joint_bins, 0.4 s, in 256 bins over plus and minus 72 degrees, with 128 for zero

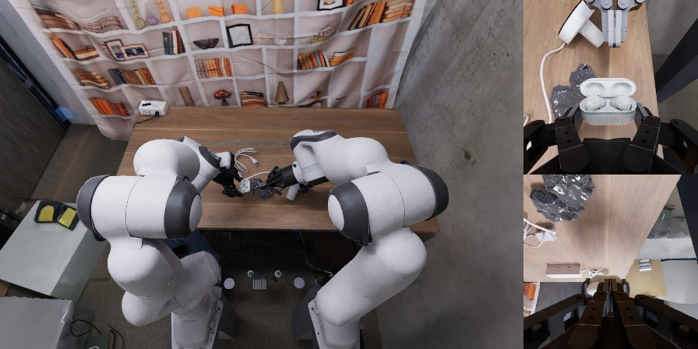R joints 29 3 -15 -145 80 125 -4, 417 9 176, -1 82 -58, -100 -1 1, 1. L joints 30 -1 -36 -147 -56 135 82, 423 104 151, -1 -58 -82, -100 -1 2, 57. Camera -152 14 1128, 55 0 -84, 1 -100 0

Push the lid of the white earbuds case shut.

128 128 128 128 128 128 128 1 128 128 128 128 128 128 128 52
